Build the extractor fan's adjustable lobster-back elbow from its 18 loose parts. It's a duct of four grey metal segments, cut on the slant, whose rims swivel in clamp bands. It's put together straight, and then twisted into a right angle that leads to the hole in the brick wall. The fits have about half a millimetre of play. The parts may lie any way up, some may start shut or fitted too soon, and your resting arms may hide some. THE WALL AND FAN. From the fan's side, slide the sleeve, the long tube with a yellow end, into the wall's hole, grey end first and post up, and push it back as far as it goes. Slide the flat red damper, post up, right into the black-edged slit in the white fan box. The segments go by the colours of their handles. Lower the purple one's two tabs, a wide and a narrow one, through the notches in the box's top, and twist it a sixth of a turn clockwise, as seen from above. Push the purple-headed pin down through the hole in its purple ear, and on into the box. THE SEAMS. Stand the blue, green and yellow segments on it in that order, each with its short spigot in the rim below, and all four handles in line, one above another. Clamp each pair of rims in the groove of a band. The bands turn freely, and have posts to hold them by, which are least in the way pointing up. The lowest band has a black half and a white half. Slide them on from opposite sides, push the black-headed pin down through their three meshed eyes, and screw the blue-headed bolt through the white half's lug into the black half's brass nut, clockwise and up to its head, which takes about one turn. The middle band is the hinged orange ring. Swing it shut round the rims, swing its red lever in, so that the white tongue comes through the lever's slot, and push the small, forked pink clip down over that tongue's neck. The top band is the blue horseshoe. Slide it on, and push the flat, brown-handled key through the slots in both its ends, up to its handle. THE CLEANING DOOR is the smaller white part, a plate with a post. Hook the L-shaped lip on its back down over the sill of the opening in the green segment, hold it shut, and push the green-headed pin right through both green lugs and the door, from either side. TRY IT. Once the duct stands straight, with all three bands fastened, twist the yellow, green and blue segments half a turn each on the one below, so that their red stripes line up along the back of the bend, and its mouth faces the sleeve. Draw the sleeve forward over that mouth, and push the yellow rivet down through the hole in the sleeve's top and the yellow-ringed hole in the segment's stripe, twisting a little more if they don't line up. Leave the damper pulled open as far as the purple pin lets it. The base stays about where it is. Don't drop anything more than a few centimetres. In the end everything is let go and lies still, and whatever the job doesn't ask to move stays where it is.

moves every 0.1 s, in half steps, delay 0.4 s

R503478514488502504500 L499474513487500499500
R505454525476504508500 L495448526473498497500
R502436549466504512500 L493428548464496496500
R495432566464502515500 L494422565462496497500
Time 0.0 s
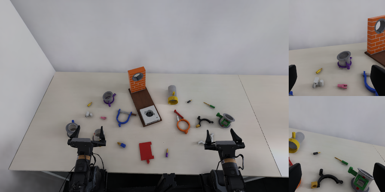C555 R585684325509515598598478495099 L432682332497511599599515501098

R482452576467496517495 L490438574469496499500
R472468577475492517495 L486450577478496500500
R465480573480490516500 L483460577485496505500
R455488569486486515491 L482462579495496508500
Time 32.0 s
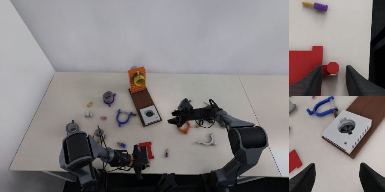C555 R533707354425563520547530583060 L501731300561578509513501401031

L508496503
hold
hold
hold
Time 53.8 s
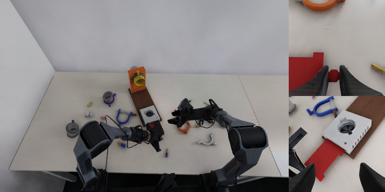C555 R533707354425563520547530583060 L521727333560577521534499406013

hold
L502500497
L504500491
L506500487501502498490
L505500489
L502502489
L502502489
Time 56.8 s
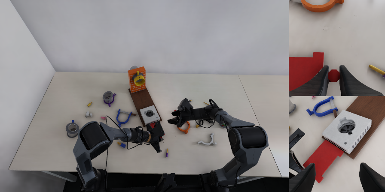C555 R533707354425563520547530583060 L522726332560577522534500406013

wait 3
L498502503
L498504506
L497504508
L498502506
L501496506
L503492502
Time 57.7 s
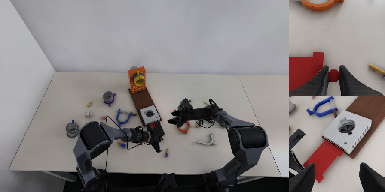C555 R533707354425563520547530583060 L521727332559578522534500406013

L503490502
L505488503
L504486505
L504486505
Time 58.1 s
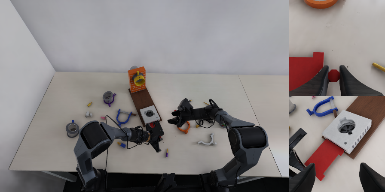C555 R533707354425563520547530583060 L520728333559578521534500406013

L503484507
L503484507
L503486507
L504492505
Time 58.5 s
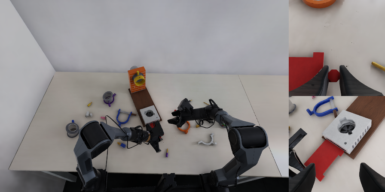C555 R533707354425563520547530583060 L521728332559578521533500406013

L504494505
L502498504
L502500504
L501504503
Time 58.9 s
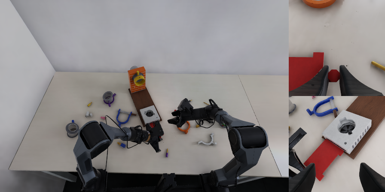C555 R533707354425563520547530583060 L520727332559578521533500406013

L500500504
L498496506
L498496506
L498496506
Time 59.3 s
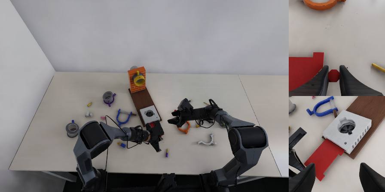C555 R533707354425563520547530583060 L521727333559577521534500406013

L500496507
L500496507
L500496507
L500496507
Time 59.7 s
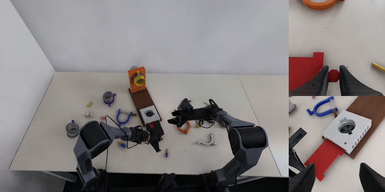C555 R533707354425563520547530583060 L521727333559578521533500406013

L501496506
L501496506
L500496504
L500498504
L500498504
L500498504
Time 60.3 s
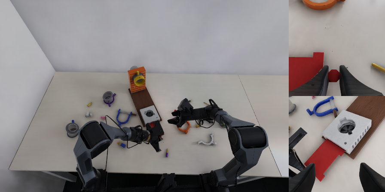C555 R533707354425563520547530583060 L521727333559578521534499406013

L500498504
L500498504
L501498498
L502498494
L504498491
L504500486
L503500488
L503502488
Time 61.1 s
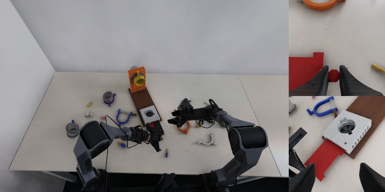C555 R533707354425563520547530583060 L521727333560577521534499406013

L501502487
L501502487
L501502487
L501502487
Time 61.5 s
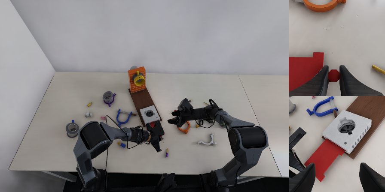C555 R533707354425563520547530583060 L521727333559577522534501406013

L500502488
L500504488
L502504489
L501504491
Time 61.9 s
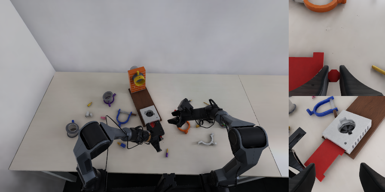C555 R533707354425563520547530583060 L521726333559577523535501406013

L500504493
L499504494
L500502496
hold
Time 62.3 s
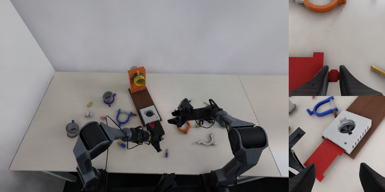C555 R533707354425563520547530583060 L522726333559577523535501406013

hold
hold
L501500503
L498500506
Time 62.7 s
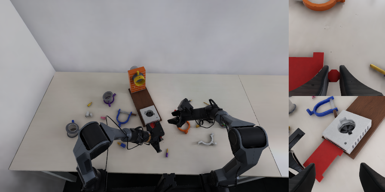C555 R533707354425563520547530583060 L521727332559578522535501406013

L499500509
L498500511
L497500512
L499500513
L500500512
L501500510
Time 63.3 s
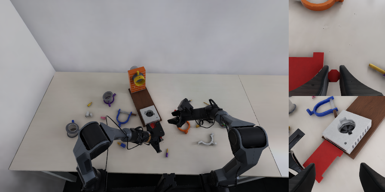C555 R533707354425563520547530583060 L521727332559578521534500406013

L502500508
L502500508
L502500508
L503498507
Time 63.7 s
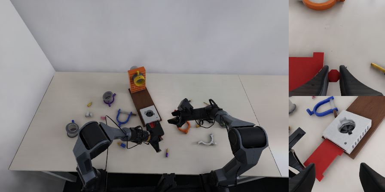C555 R533707354425563520547530583060 L521727332559578521534500406013

L501498506
L500498504
L500498504
L500498504
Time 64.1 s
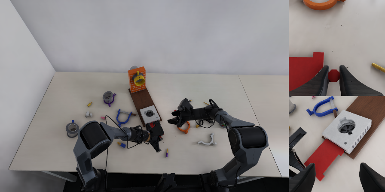C555 R533707354425563520547530583060 L521727333559578521534500406013

L500498504
hold
hold
hold
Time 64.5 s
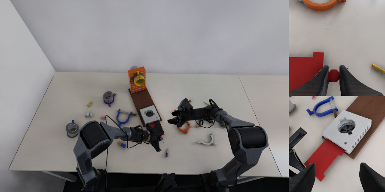C555 R533707354425563520547530583060 L521727333560577521534499406013

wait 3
L501500498
L502498494500502500490
L504498491
L504498486
L503500488
L503500488
L502500489
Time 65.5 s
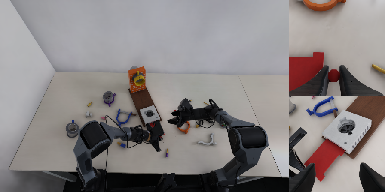C555 R533707354425563520547530583060 L521727333560577521534499406013

L502500489
L502500489
L503500488
L502500489
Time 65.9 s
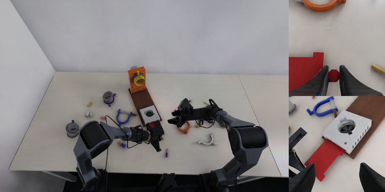C555 R533707354425563520547530583060 L521727333560577521534500406013

L501500491
L502500494
L502500494
L500500496
hold
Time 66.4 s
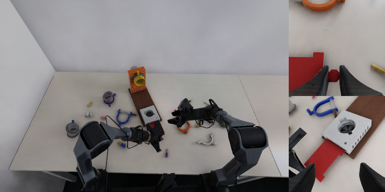C555 R533707354425563520547530583060 L522727332559578521533500406013

hold
hold
hold
hold
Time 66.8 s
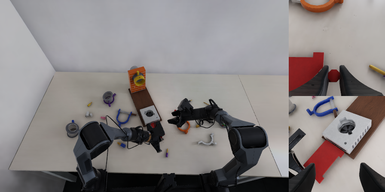C555 R533707354425563520547530583060 L522726332560577521533500406013

hold
L497502501
L495500504503500499490
L495500504
L496500502
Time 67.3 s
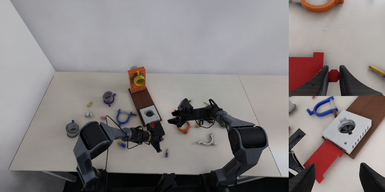C555 R533707354425563520547530583060 L522726332560577521534500406013

hold
hold
hold
hold
hold
